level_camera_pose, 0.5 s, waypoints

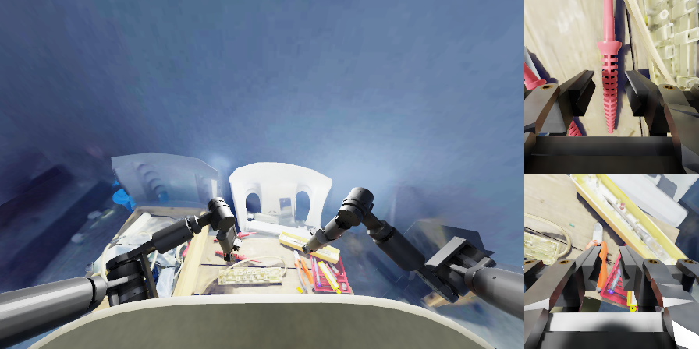R 205 694 345, -8 97 21, 94 0 35, 21. L -131 780 370, 7 100 -1, -25 0 -97, 37. Base. Camera 818, 0 63 78, 100 0 0
R551674336492597521594500535021 L467695343507600499475500403037 B500500500

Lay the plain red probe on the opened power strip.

R551674336492597521594500535022 L467700342507600498475500403038
